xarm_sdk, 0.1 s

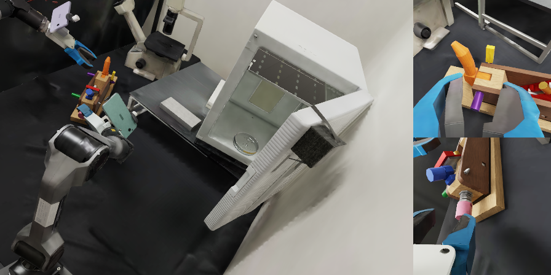R 410 24 96, 45 79 -43, 28 -58 -77, 41. L 606 204 140, 60 -62 -51, -72 -70 0, 45. Camera -174 -509 867, 74 13 -66, 47 -80 37
right.set_servo_cartesian([409.7, 24.0, 96.1, -119.1, -28.6, -14.6])
right.set_gripper_position(236)
left.set_servo_cartesian([605.9, 203.7, 139.9, -179.9, -59.5, -46.0])
left.set_gripper_position(259)

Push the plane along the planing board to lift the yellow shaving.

right.set_servo_cartesian([409.6, 23.9, 96.2, -119.1, -28.6, -14.6])
right.set_gripper_position(241)
left.set_servo_cartesian([613.2, 216.7, 139.0, -177.0, -59.4, -47.0])
left.set_gripper_position(262)
